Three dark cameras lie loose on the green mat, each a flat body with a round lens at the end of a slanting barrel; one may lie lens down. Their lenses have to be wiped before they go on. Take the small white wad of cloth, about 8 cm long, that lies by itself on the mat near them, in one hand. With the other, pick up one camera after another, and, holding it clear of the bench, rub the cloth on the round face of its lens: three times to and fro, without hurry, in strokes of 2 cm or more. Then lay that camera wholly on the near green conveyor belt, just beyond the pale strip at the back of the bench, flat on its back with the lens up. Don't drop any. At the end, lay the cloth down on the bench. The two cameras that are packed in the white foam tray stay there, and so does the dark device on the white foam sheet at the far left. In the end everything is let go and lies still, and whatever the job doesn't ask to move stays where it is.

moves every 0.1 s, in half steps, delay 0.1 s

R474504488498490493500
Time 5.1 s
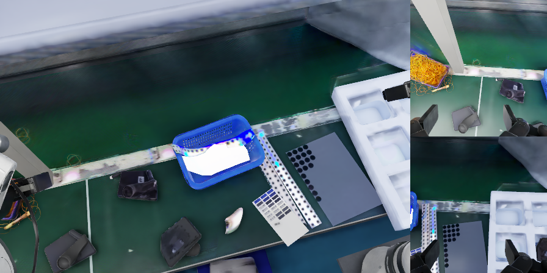C563 R609666364488589544596499528089e641614218 L411660308487587547596498529089e473614169

R446508477496482486500
R430508470495480484500
R437508472495480484500
R441510475494480486500
R437510474494480486500
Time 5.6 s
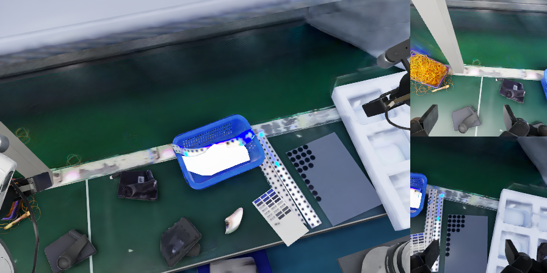C563 R596669358493592539589488544089e644612220 L411660308487587547596498529089e473614169

R435512474494480486500
R437512472494478486500
R437512474493478488500
R437514474491480487500
R437514474491480487500
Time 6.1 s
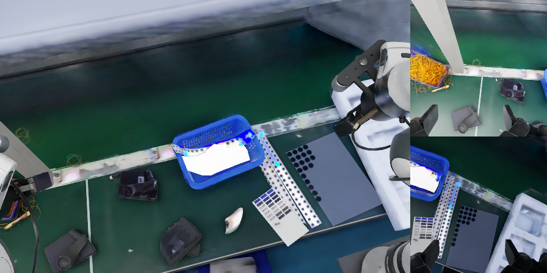C563 R580672351498594533576480562089e646606228 L411660308487587547596498529089e473614169

R439516475491478487500
R439516475493478488500
R439518473491478487500
R437520474491478487500
R439520475491478489500
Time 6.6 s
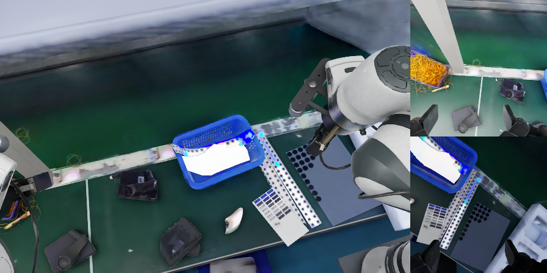C563 R563677344503596527558476578089e643598239 L411660308487587547596498529089e473614169

R439520475491478489500
R439522473491478489500
R441524475491478489500
R441526475489478488500
R442526476488478490500
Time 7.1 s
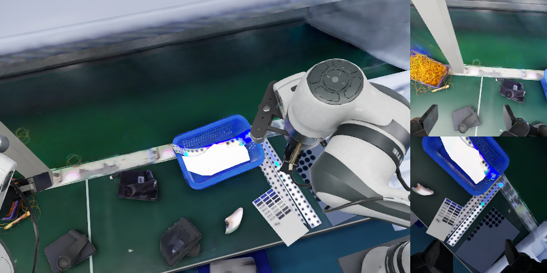C563 R548683337509598520538478590089e634591251 L411660308487587547596498529089e473614169

R441526475488478490500
R442530476490478491500
R442532476490478491500
R444532479490478491500
R443532480488478490500
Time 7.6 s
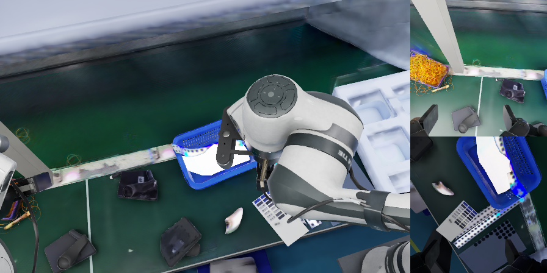C563 R533692330514598513516485598089e622587264 L411660308487587547596498529089e473614169

R444534479488478490500
R446536479488478490500
R448538480490478493500
R448538480490478493500
R447540482488478492500
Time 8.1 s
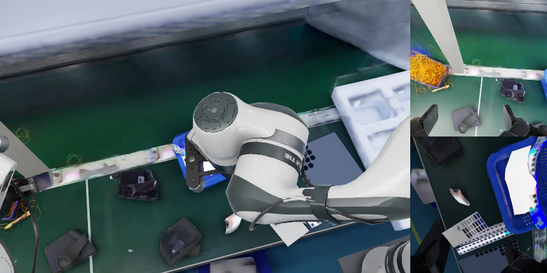C563 R519702324520598506494495600089e608587278 L411660308487587547596498529089e473614169

R449542482488478492500
R451542483488478492500
R451542481487478494500
R451546481487478494500
R453548483487478494500
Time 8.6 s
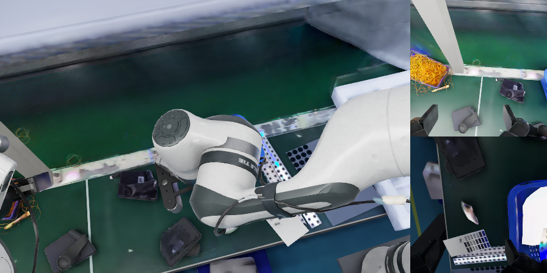C563 R506713318525597500473507596089e593593290 L411660308487587547596498529089e473614169

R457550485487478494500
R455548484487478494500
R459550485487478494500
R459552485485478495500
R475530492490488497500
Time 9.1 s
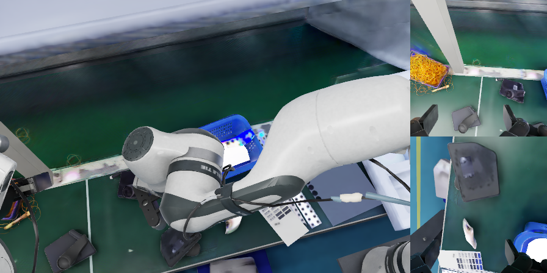C563 R494728313531595492452522585089e577603301 L411660308487587547596498529089e473614169

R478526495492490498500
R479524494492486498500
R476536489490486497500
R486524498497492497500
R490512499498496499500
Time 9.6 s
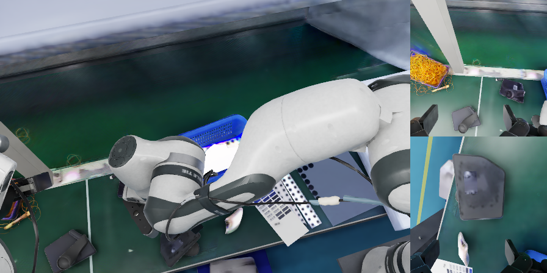C563 R490735311533594489445528579089e570611305 L411660308487587547596498529089e473614169

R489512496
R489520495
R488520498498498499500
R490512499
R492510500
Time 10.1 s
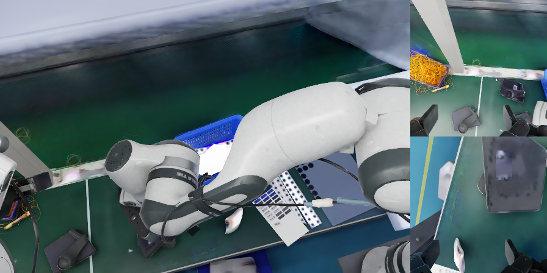C563 R488739310534594489444530577089e567614306 L411660308487587547596498529089e473614169

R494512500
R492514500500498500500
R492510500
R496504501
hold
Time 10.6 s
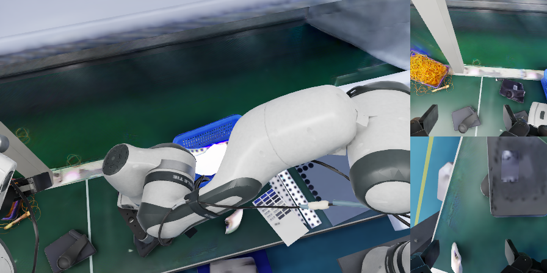C563 R486741310534593489443530577089e565617307 L411660308487587547596498529089e473614169

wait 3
R476502509497502503500
R450502518494502506500
R460504515494502505500
R470504510495502503500
R467500506494502505500
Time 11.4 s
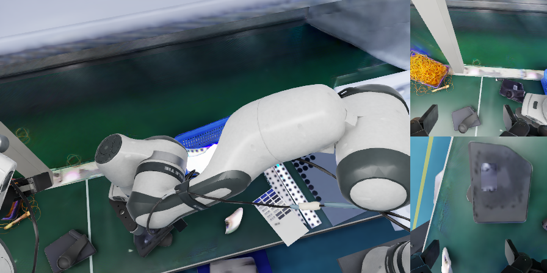C563 R479742313531594486443530576089e563621309 L411660308487587547596498529089e473614169

R459500512494502506500
R479504508
R484502504
R482498503
R479500506498502501500
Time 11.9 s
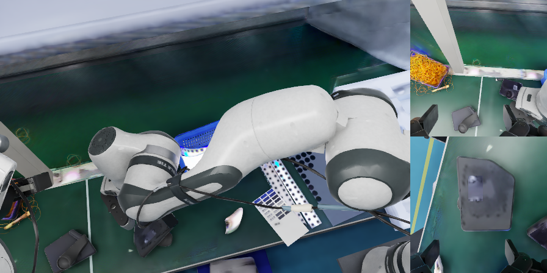C563 R472742315528595483443530576089e561625310 L411660308487587547596498529089e473614169

R485504508
R488502507
R486500504
R484500504
R488502505
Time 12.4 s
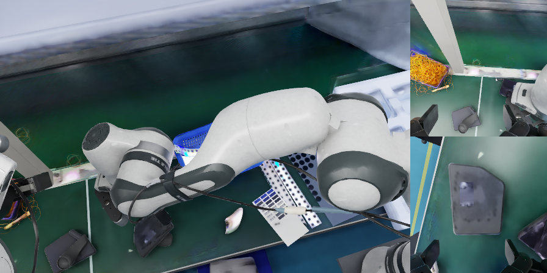C563 R469742316527595482443531576089e558628311 L411660308487587547596498529089e473614169

R493500502
hold
hold
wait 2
R511514505
R522530511499498502500
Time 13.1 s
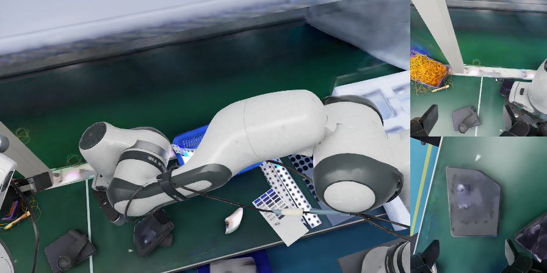C563 R468743317527595482443531576089e558630311 L411660308487587547596498529089e473614169

R522538509
R516534501
R509524492
R505526491
R495520490
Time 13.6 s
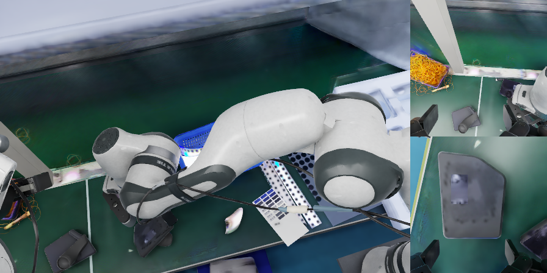C563 R472751317527595482442531576089e558630312 L411660308487587547596498529089e473614169

R487514488
R483506486
R486504490
R490504493
R490502493
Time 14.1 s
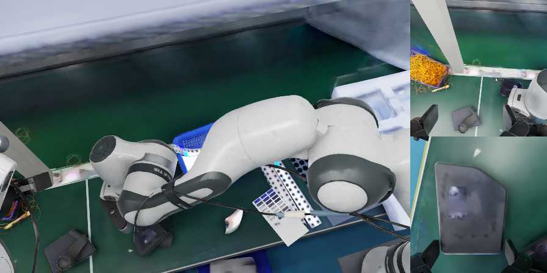C563 R469753314526595482442530576089e556633311 L411660308487587547596498529089e473614169

R488502490
R488504490
R491504495
R496502499502500501460
R499500502502500501460
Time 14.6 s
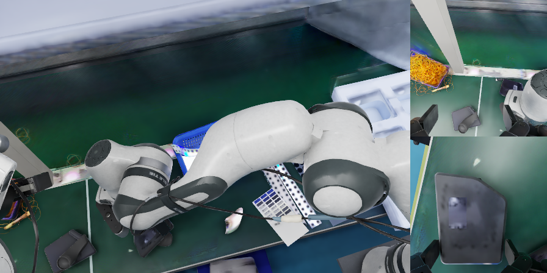C563 R467754312526595482442530576088e555635310 L411660308487587547596498529089e473614169

R500500500500500500460
R501500498500502500460
R500498500500502500460
R500498500500500500460
hold
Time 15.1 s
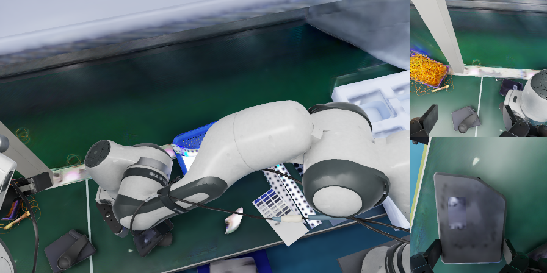C563 R467754313527595483442530576085e555634310 L411660308487587547596498529089e473614169

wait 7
R502472501
R506444502
R510440503497512510490
R510460503494524519490
R513482506492530525490
R512480502490530524490
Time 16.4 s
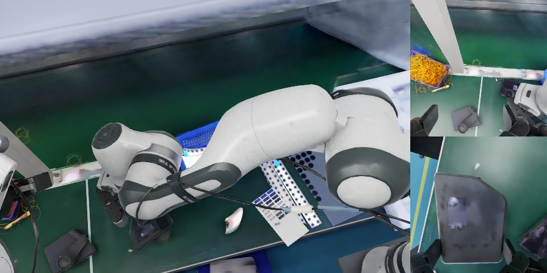C563 R468743314516596478449527582085e562623311 L411660308487587547596498529089e473614169

R507472496491528522490
R509472499489528522490
R508474500487528521490
R510474501485528523490
R510472501485528521490 L515510507503500484467
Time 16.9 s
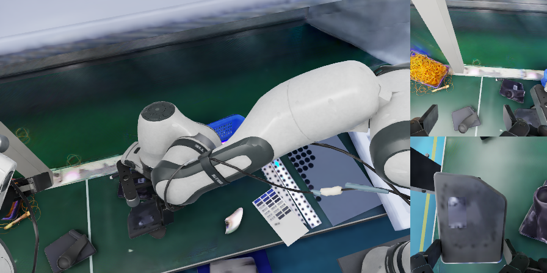C563 R469736315489594468467527591085e575611314 L411660308487587547596498529089e472614169

R510470501483528520490 L530522511504500468467
R508470500481526519490 L537528516504502461470
R510472501481526521490 L535526517505502464481
R510472503479526521490 L535524515505500464490
R510472501478524518490 L534526512505502464500
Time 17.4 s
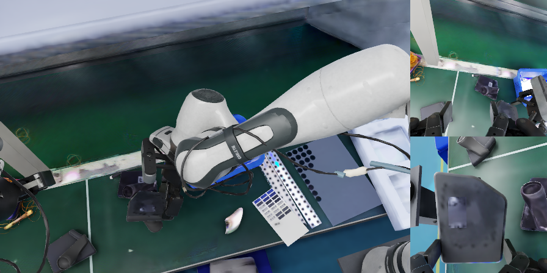C563 R471729317464584459486538591085e587606317 L419666311512586550591470530056e464610170

R508468502476522518490 L533526514503502463500
R507468504476524518490 L533524516503502463500
R508472502475524520490 L535526517503502463500
R508472502475522520490 L535526515503502463500
R507470504473520519490 L533526514503502463500
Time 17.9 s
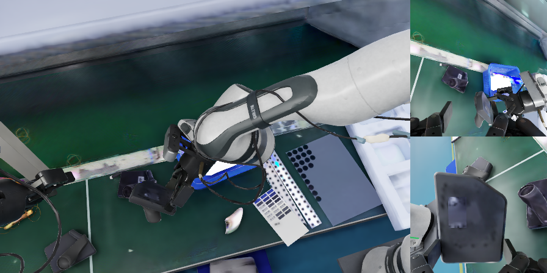C563 R474721318443567453498557582085e599605324 L428673314540576551576441528056e453606172

R508468507472518516490 L533524516503502463500
R510468503470516516490 L533524516503502463500
R508468502470516516490 L533526516503502463500e454474540
R507466504469516518490 L533524516501502463500e454472549
R509466505469514518490 L533524516501504463500
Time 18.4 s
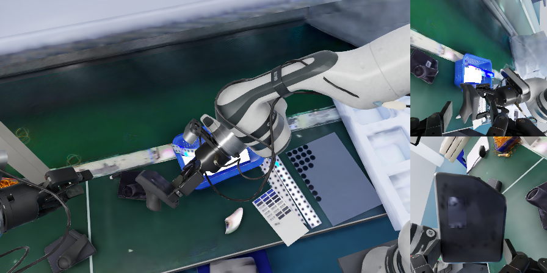C563 R476714320427544449502577564085e612611334 L437680317564557552551418527056e440601180

R511466505468512517490 L532522518503504463500
R510468507468512515490 L532522518501504463500
R509466505468510515490 L533522516500504465500
R509466505466508515490 L532520518500506465500
R509466505466506517490 L531520520501504463500
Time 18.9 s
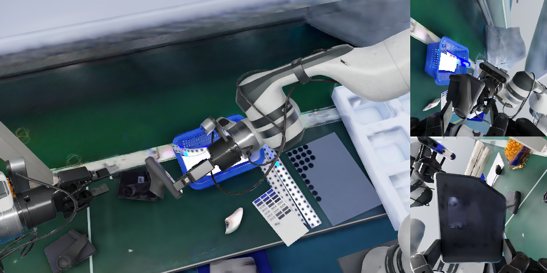C563 R479707322416518448496593538085e623621343 L447686321581532549522406526056e427594198

R510468507466506517490 L531520520501504463500
R510468507466504515490 L531518520502506467500e512472665
R508470507471502514490 L530516520502506471500e565476698
R505478504481500509490 L520512517501504482500
R499490502493500504490 L516508515502500494500
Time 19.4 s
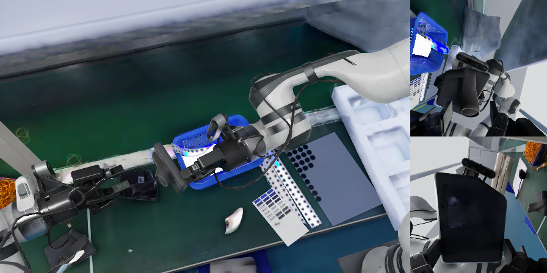C563 R482700324414492450485598510085e631631348 L456690325589506545494404526056e428589231

R498494499 L514504510
R498494499 L511498505e495500494
R498496499 L511504504
R500496500 L518506510
R500496500 L512504510e504502507
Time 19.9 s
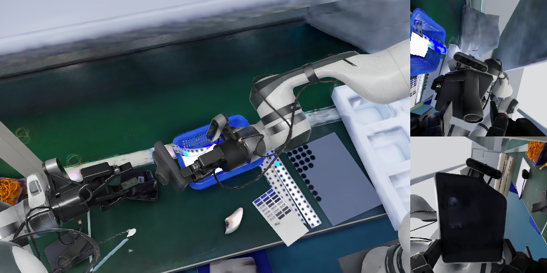C563 R481699324414490450484598508085e631632349 L460692327589505545492404526056e438589245

L508500507e492500498
L507502504
L508502502
L503502503
hold
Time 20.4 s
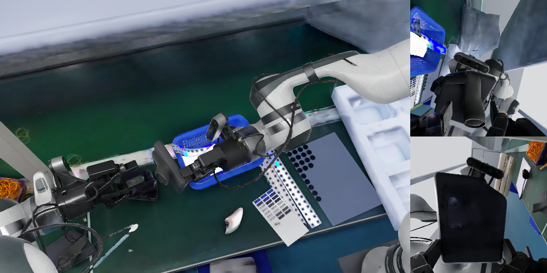C563 R481699324414490450484598508085e631632349 L462692328589504545492404526056e440589246

hold
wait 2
L505500504e512502510
L511502505500502500500e510502509
L513502504
L509500505
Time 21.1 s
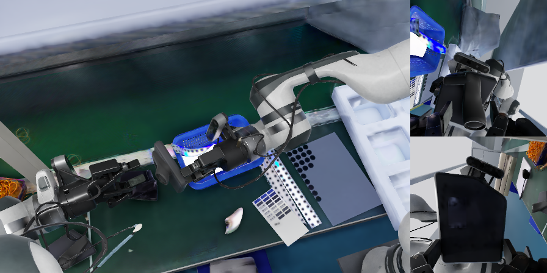C563 R481699324414490450484598508085e631632349 L464692329590505544492404526056e440589246

L509500505499502502500
L513502504
L513502506e509500505
L511500505e508500507
L511502505
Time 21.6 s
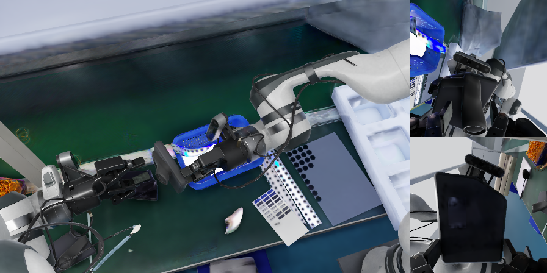C563 R481699324414490450484598508085e631632349 L466692330590505543494404526056e440589246

L511502505
L511502505498502499500
L513502504
L513502506e497500497
L513500506e485498487
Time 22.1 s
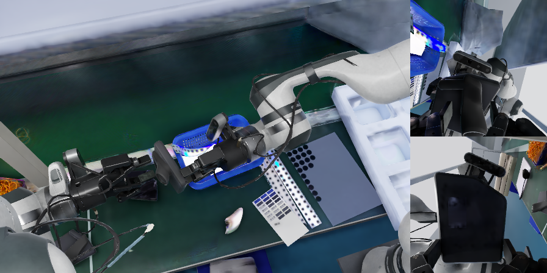C563 R481699324414490450484598508085e631632349 L470693332591506542494404527056e443589247

L509500505
L511502504
L515504507
L509502505
L505502504
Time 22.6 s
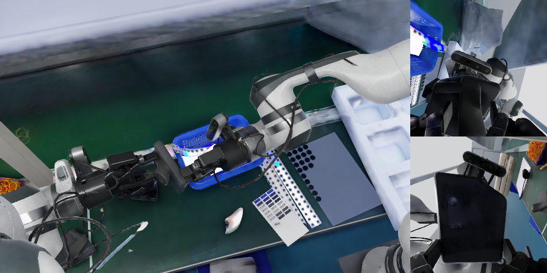C563 R481699324414490450484598508085e631632349 L472693333591505542493404526056e441589246

L507502504
L511502505
L511504504
L508504502
L509502505
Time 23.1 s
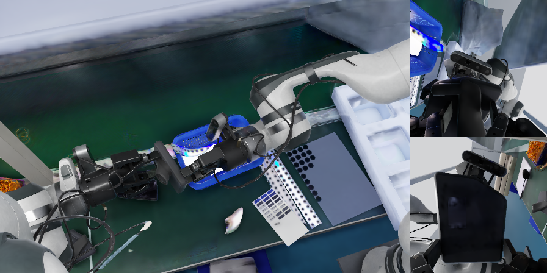C563 R481699324414490450484598508085e631632349 L474693334591505542493404526056e442589247

L511502505
L513502504
R497498497 L508502500
R496498499 L501502498
L501502498500500500460
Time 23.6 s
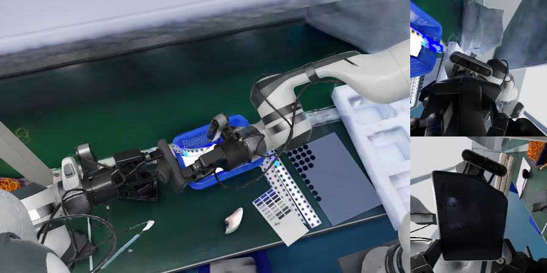C563 R482699324414490450484598508085e632632349 L475693335590506542494404527056e442589247

L501502498500500500460
L502500499500500500460
L502500499500502500460
L503502497500502500461
L503502497500502500461
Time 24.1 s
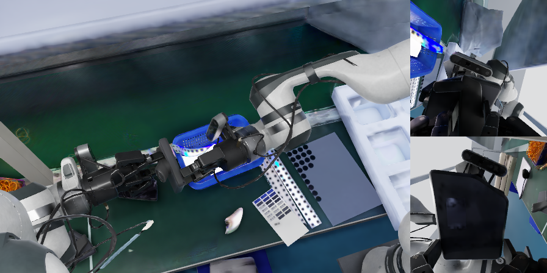C563 R481699324414490450484598508085e631632349 L475693335590506543493404526039e442589247

L503502497500500500461
hold
hold
hold
hold
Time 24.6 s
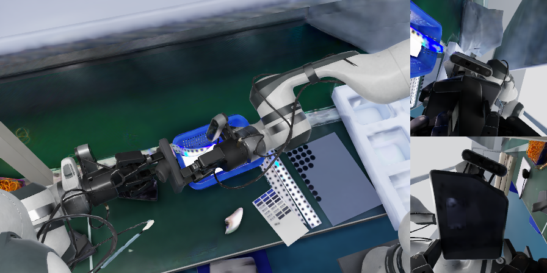C563 R481699324414490450484598508085e631632349 L475693335590506543493404526039e442589247

L500500500
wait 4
R500500500500500500514
hold
hold
hold
R501504498
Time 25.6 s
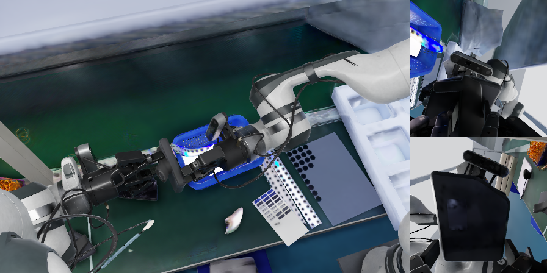C563 R481698324414490450484598508089e632632349 L475693335590506543493404526039e442589247

R501504498
R501504498
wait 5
R528504513
R553508527
R567508533497500497500
R561508525496498493500
R541510509495496475500
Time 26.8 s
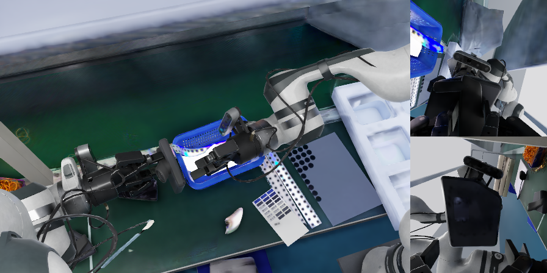C563 R491700329413491451486599507089e637628346 L475693335590506543494404527039e442589247

R530508505492498464500
R524508497493500460500
R522512490493502462500
R515518484493504462500 L502512494488502511490
R508518480493506462500 L504526489478506523490
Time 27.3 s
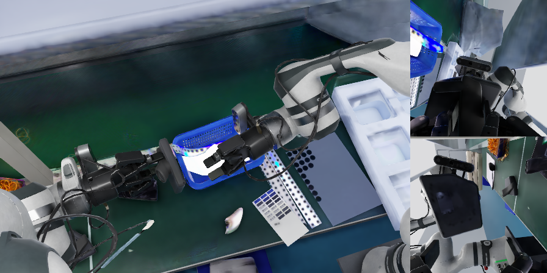C563 R498704329415515450517598500089e634611333 L475694334590508542495404528039e441589245

R506520481493506462475 L502522486475506528490
R509524484493508462475 L501526482475506528490
R512524489492510464478 L509534484474508530490
R512524487493510462487 L510530488475508528490
R514524490495512463500 L502526486475506528490
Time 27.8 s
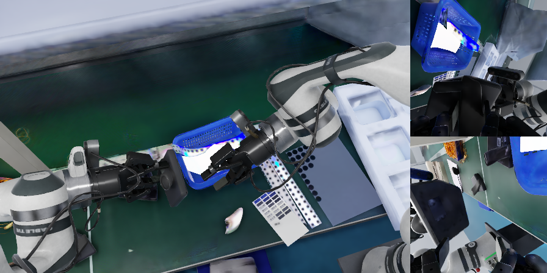C563 R501710325421541454550586491065e625598318 L477702331587539531520415549039e427589229

R513524491497512463500 L502526486475506528490
R514526490496514465500 L502526486475506528490
R513526491494516465500 L502528486473506527490
R515526492496518465500 L502530488473504527490
R516526490498516466500 L502528486475506528490
